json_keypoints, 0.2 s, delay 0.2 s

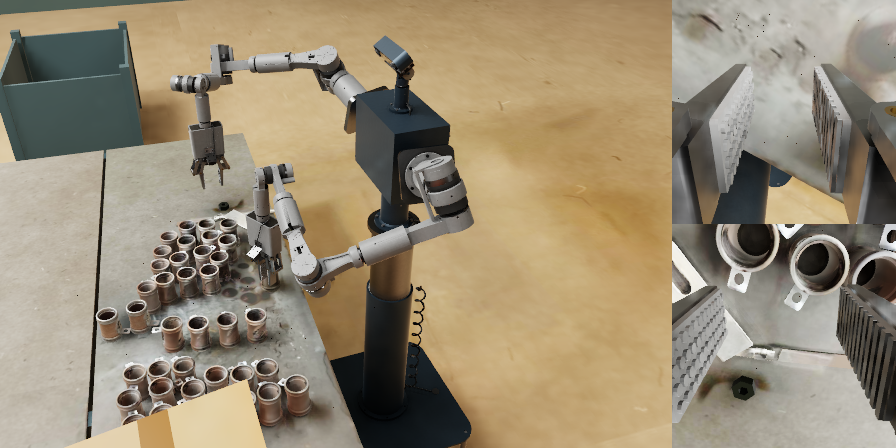R 499 -292 231, 0 -1 -100, 100 5 0, 48. L 426 97 128, 0 0 -100, 49 -87 0, 26. Base. Camera 711 1473 1260, -28 -78 -56, -94 33 0
{"right": {"points": [498.4, -290.6, 351.3, 464.9, -293.5, 231.2, 532.9, -290.2, 231.5]}, "left": {"points": [426.0, 96.8, 247.7, 437.3, 77.1, 127.7, 414.5, 117.2, 127.8]}, "base": [0.0, 0.0, 0.000]}

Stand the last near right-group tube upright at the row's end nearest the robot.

{"right": {"points": [498.4, -290.7, 351.4, 463.9, -293.8, 231.3, 533.7, -290.4, 231.5]}, "left": {"points": [393.0, 15.7, 244.7, 403.0, -6.3, 124.7, 382.0, 37.3, 124.7]}, "base": [0.0, 0.0, -0.002]}
